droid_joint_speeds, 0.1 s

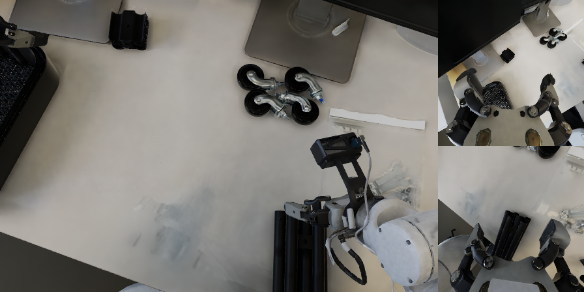R joints -29 -43 25 -106 -12 12 63, 420 -80 149, 21 48 -85, 65 -72 -24, 120. L joints 78 -50 -124 -105 24 -30 -81, 451 459 309, 74 -29 -61, -36 -93 0, 120. Camera 221 12 898, 27 13 -96, 44 -90 0

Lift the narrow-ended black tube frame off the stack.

[0.56, 0.41, -0.84, 0.01, 0.88, 0.08, 0.02, 0.00, 0.00, 0.00, 0.00, 0.00, 0.00, 0.00, 0.00, 0.00]
